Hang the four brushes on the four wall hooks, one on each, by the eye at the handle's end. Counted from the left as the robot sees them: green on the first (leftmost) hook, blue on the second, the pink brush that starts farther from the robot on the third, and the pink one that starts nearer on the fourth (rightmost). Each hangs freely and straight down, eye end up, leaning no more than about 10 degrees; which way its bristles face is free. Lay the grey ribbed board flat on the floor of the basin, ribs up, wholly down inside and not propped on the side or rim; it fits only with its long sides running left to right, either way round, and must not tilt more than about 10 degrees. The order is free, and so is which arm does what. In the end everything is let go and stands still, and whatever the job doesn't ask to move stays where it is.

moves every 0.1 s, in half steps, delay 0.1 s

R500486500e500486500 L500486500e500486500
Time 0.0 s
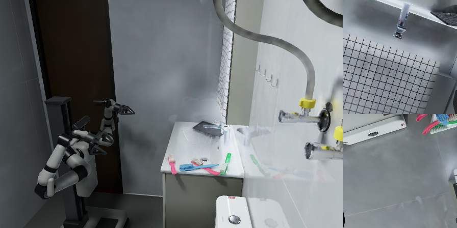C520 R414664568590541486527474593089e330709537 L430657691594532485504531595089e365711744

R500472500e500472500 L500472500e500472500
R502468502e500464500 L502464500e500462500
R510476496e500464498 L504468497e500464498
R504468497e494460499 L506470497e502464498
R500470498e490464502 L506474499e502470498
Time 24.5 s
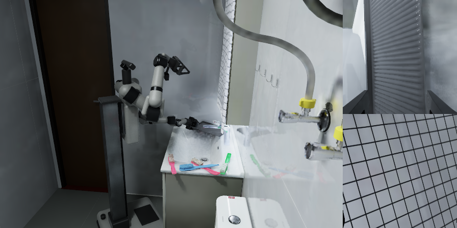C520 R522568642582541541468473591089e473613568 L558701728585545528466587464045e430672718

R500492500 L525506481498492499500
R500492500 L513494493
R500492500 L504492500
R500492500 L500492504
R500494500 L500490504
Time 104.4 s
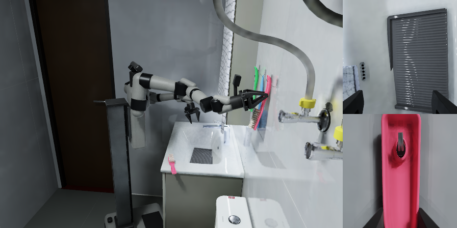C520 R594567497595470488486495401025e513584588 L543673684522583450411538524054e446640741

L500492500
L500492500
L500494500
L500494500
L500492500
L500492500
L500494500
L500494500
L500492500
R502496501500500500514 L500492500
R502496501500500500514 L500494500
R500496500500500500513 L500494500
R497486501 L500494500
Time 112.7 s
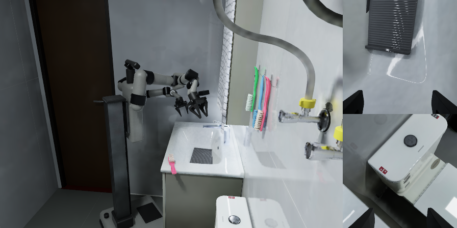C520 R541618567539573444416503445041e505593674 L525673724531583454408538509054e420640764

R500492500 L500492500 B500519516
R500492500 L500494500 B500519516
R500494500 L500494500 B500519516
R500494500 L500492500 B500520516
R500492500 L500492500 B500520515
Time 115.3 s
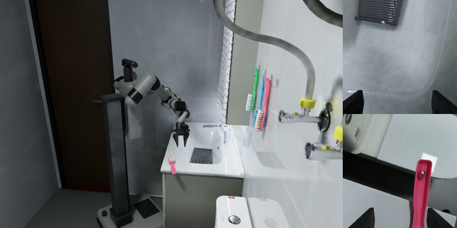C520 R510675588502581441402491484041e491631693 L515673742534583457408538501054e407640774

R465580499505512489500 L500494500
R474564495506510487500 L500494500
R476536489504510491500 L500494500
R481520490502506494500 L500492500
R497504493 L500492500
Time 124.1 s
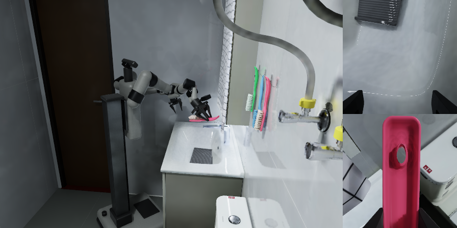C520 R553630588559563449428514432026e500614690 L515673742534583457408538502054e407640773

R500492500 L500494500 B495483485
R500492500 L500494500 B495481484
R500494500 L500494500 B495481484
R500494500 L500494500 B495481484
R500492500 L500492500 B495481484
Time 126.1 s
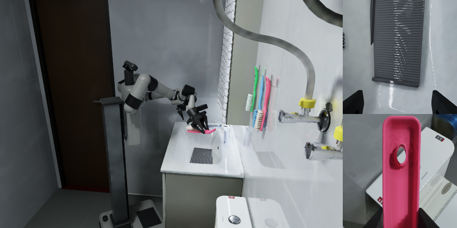C520 R542630544550563440417514445026e506614653 L529673701526583452409538517054e428640751

R500494500 L500494500 B495481484
R500492500 L500494500 B495481485
R500494500 L500492500 B495481485
R500494500 L500492500 B496481485
R500494500 L500494500 B496481484
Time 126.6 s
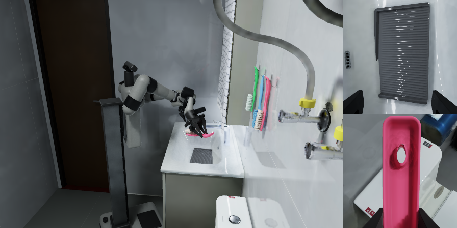C520 R539630534548563438415514449026e507614645 L532673692525583451410538520054e433640745

R500494500 L500494500 B496481484
R500494500 L500492500 B495481484
R500494500 L500492500 B495481485
R500492500 L500494500 B495481485
R500492500 L500494500 B496481485
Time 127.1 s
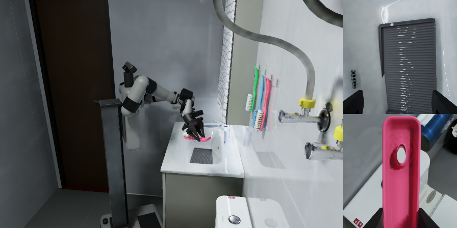C520 R534630522545563436413514453026e507614634 L534673680522583450411538524054e438640737

R500494500 L500494500 B496482484
R500494500 L500492500 B496482484
R500494500 L500492500 B495482484
R500494500 L500494500 B495481484
R500494500 L500494500 B495481485
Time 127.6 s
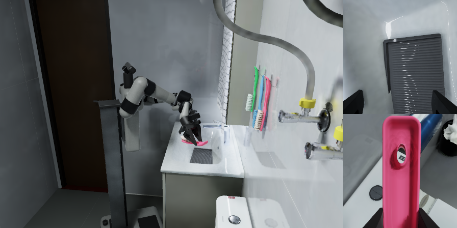C520 R529630511542563434411514456026e507614624 L536673669520583449412538528054e442640731

R500492500 L500494500 B496481485
R500492500 L500492500 B496481485
R500494500 L500494500 B496481484
R500494500 L500494500 B496481484
R500494500 L500494500 B496481484
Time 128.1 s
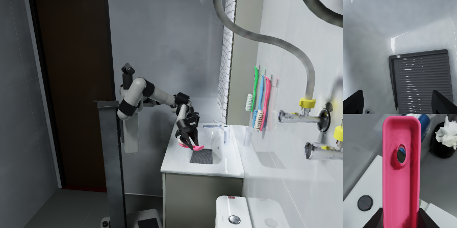C520 R524630500539563433409514460026e507614615 L538673658518583448413538532054e446640724

R500492500 L500492500 B496481484
R500494500 L500492500 B497486489
R500494500 L500494500 B498491494
R500494500 L500494500
R500492500 L500492500
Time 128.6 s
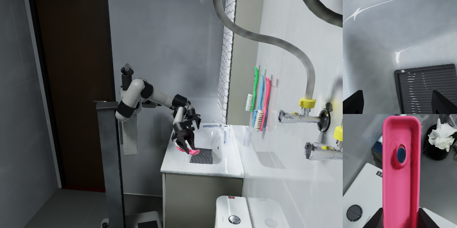C520 R519630492537563431408514463026e506614607 L538673649516583447415538535054e449640718

R500492500 L500492500
R500494500 L500494500
R509480498498494500490 L500494500
R519466498497490497490 L500492500
R542434495493482496490 L500492500
R559410492489474496490 L500494500
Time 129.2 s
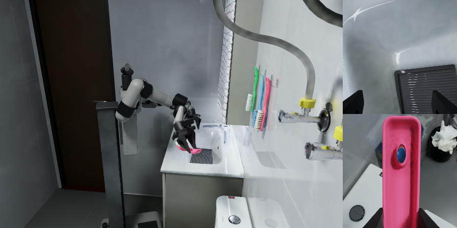C520 R522628492540562433410514459026e506612606 L538673649516583447415538535054e449640717

R572392491488468491490 L500494500
R567390492490468492490 L500492500
R569390492489466494490 L500492500
R570388490489464494490 L500494500
R568390490489464494490 L500494500
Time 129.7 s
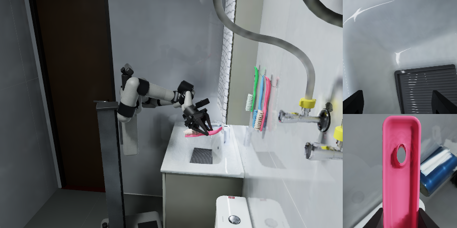C520 R540605490561554442426513434026e508600600 L538673649516583447415538535054e449640717

R566390489489464494490 L500494500
R566388489489462494490 L500492500
R564390489491462492490 L500492500
R560388488490464492490 L500494500
R560386488488464491490 L500494500
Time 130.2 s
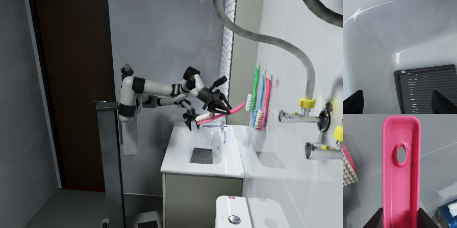C520 R558581489580547462453510412026e507588588 L538673649516583447415538535054e449640717

R561388493488462491490 L500492500
R557390494488464491490 L500494500
R542404495488472489490 L500494500
R531416496488478489490e466444456 L500492500
R521444498491486494490e473454474 L500492500
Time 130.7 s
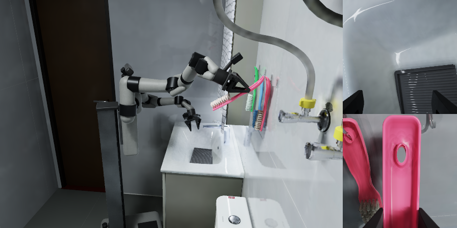C520 R573559489591539484482502402026e502576573 L538673649516583447415538535054e449640717

R512456501493492494490 L500494500
R503474497 L500494500
R501484496 L500492500
R500486498 L500492500
R500486500 L500494500
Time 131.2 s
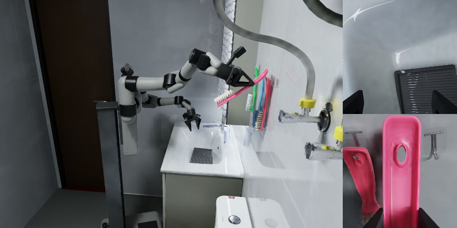C520 R576554488592536488487499401026e498571569 L538673649516583447415538535054e449640717

R498486500 L500494500
R498484500 L500494500
R500486500 L500492500
R500488500 L500492500
R498492498 L500494500
R500494500 L500494500
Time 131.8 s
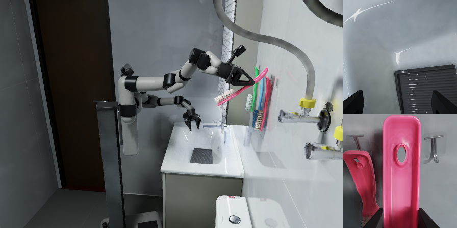C520 R576553488593536487487498401026e498571569 L538673649516583447415538535054e449640717

R500494500 L500492500
R500494500 L500492500
R502496500 L500494500
R500494500 L500494500
R500494500 L500494500
R500494500 L500494500
R500494500 L500492500
R500494500 L500492500
R502498490498500502490 L500494500
R503502478495500503490 L500494500
R503506466491500504490 L500494500
R504510462489502504490 L500494500
R506512464491502502490 L500492500
R508514471492500498490 L500492500
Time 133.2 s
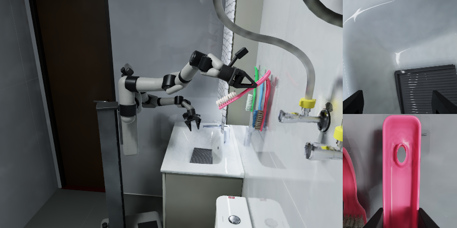C520 R576555483592536485487493401026e498572565 L538673649516583447415538535054e449640717

R509510477493500496490 L500494500
R510512484497500497490 L500494500
R507506487499500496490 L500492500
R504502489 L500492500
R503500495499500496490 L500494500
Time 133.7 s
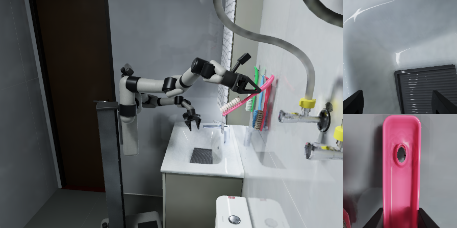C520 R579558478593533484488488401026e498575562 L538673649516583447415538535054e449640717

R505502497 L500494500
R504502499 L500494500
R504494501 L500492500
R502494500 L500492500
R500494500 L500494500
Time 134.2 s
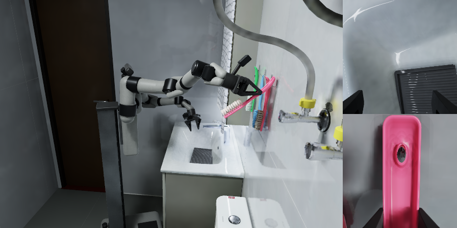C520 R580560478593532484488488402026e499576562 L538673649516583447415538535054e449640717

R500494500 L500494500
R500494500 L500492500
R500492500 L500492500
R500492500 L500494500
R500494500 L500494500
R500494500 L500494500
R500494500 L500494500
R500492502 L500492500
R500492500 L500492500
R502494500 L500494500
R500494500 L500494500
R504492501 L500494500
R507492497498500498490 L500492500
R509494498 L500492500
R505496497499500496490 L500494500
R505498497 L500494500
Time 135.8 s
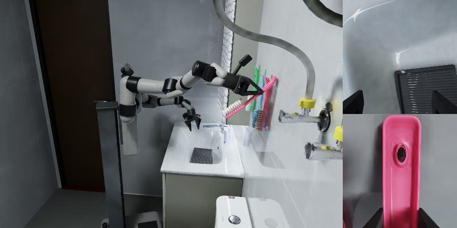C520 R581559478594530484488488402026e499576562 L538673649516583447415538535054e449640717

R506502499 L500492500
R506498499500500498490 L500492500
R506498499499500496490 L500494500
R506500499 L500494500
R508502502500500498490 L500494500
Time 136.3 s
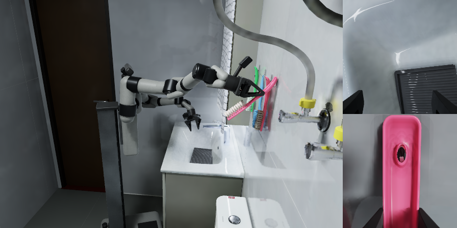C520 R582561477595528485487488402026e499577562 L538673649516583447415538535054e449640717

R506498499499500496490 L500492500
R508502500 L500494500
R511506498500498492490 L500494500
R511510498499498487490 L500492500
R515514499498498481490 L500492500
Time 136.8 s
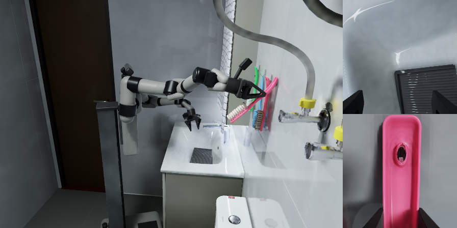C520 R584562477596522485487488402026e500579562 L538673649516583447415538535054e449640717

R516512499496498479490 L500494500
R518510500497496475490 L500494500
R518510500495496474490 L500494500
R518508500496496472490 L500492500
R518508500496498472490 L500492500
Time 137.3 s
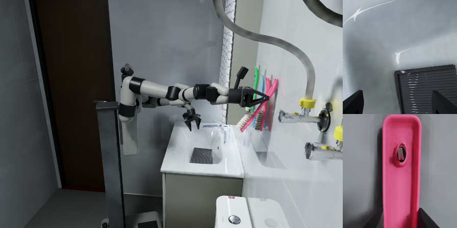C520 R587564476599502487487488402026e503586564 L538673649516583447415538535054e449640717

R517504497496498472490 L500494500
R518504500496496472490 L500494500
R517504497498496473490 L500492500
R517504497498496473490 L500492500
R511504498497498485490 L500494500
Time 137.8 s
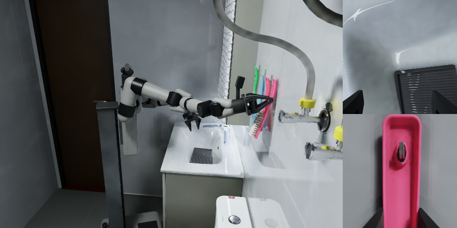C520 R590565475596472491487488402026e503592562 L538673649516583447415538535054e449640717

R505504497 L500494500
L500494500
L500492500
L500494500
L500494500
L500494500
L500492500
L500492500
L500494500
L500494500
L500494500
L500492500
R502496500502500500514 L500492500
R502496500502500500514 L500494500
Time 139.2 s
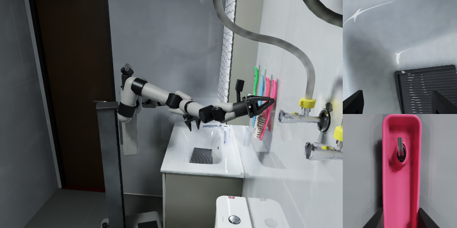C520 R591566475594468491487487402026e503594560 L538673648516583447415538535054e449640717

R502496500502500500512 L500494500
R500490502 L500494500
R498488502 L500494500
R498490502 L500492500
R498492502 L500492500
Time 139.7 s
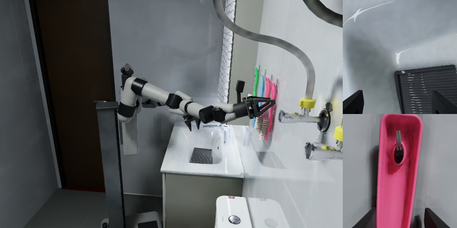C520 R591567475594468491486488402037e503594560 L538673648516583447415538535054e449640717

R491494504 L500494500
R480492506 L500494500
R456490507 L500492500
R436490511 L500492500
R428490513 L500494500
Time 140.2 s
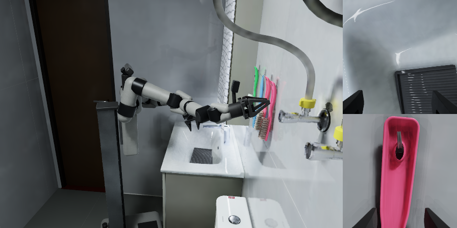C520 R585567475594468491486488402037e504594564 L538673648516583447415538535054e449640717

R429490518 L500494500
R431490518 L500492500
R432492514 L500494500
R451492510 L500494500
R468492507e504500511 L500492500
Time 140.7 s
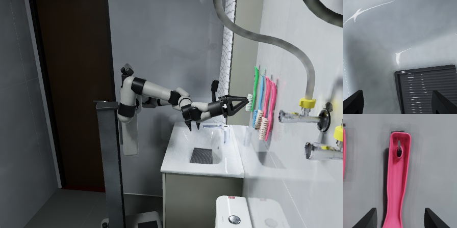C520 R568567478594468491486488402037e506593573 L538673648516583447415538535054e449640717

R486492507e503504507 L500492500
R497492505 L500494500
R499490504 L500494500
R500488502 L500494500
R500488502 L500492500
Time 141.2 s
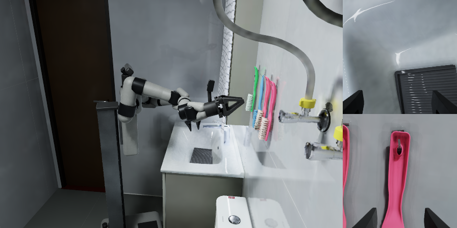C520 R565567478595469490486488402037e506594574 L538673648516583447415538535054e449640717

R498488502 L500494500
R498492502 L500494500
R498492500 L500494500
R500492500 L500492500
R500492500 L500492500
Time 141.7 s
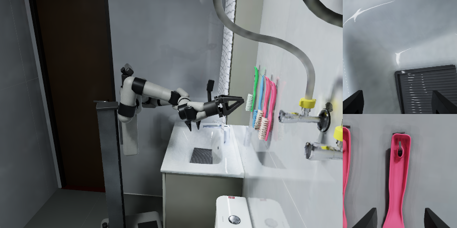C520 R564567479594469491487488402037e506594574 L538673648516583447415538535054e449640717

R500492500 L500494500
R500492500 L500494500
R500492500 L500494500
R500494500 L500492500
R500494500 L500492500
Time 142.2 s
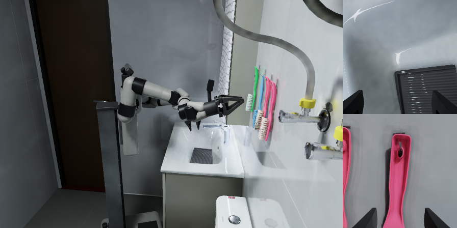C520 R564566479594468491487488402037e506594574 L538673648516583447415538535054e449640717

R500494500 L500494500
R500494500 L500494500
R500494500 L500492500
R500494500 L500492500
R500494500 L500494500
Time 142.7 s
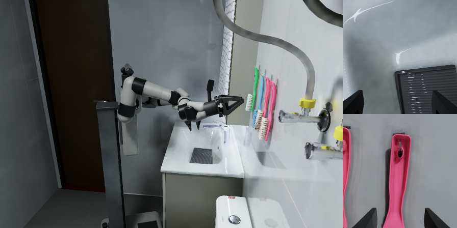C520 R564566479594468491487488402037e506594574 L538673648516583447415538535054e449640717

R500494500 L500494500
R500494500 L500494500
R500494500 L500494500
R500494500 L500494500
R500492500 L500492500
R500492500 L500492500
R500494500 L500494500
done
